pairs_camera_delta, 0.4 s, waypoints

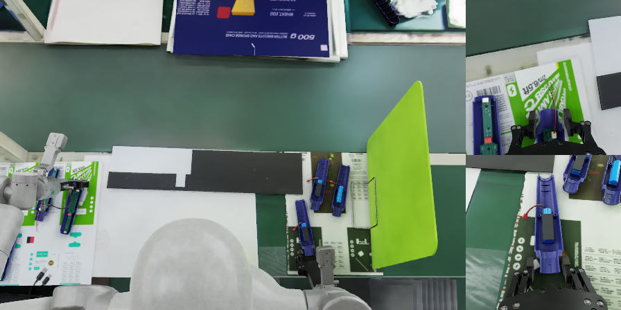R 219 288 1234, -12 -50 86, 99 -12 6, 38. L -471 83 1289, 14 -2 99, 99 10 -14, 38. Camera 1277, 1 -33 -94

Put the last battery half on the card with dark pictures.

R: position x=+0 y=-3 z=-11 rotation rx=-0.1 ry=+0.0 rz=+0.0 grip=+1 | L: position x=+0 y=-5 z=-11 rotation rx=+0.0 ry=+0.1 rz=-0.1 grip=+1
